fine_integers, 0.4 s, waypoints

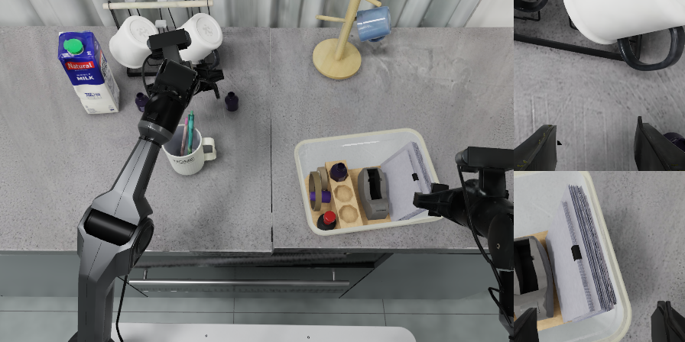R 269 -321 222, 61 -6 -79, -8 -100 1, 60. L 556 157 144, 64 7 -76, 22 -97 9, 41. Camera -3 8 849, 44 0 -90, 1 -100 1
26894,-32133,22162,29321,-1133,10118,5963,55567,15709,14369,29134,3701,10805,4118

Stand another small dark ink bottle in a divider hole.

26889,-32128,22157,29324,-1148,10116,5876,56123,25137,11202,30043,7085,10712,4490
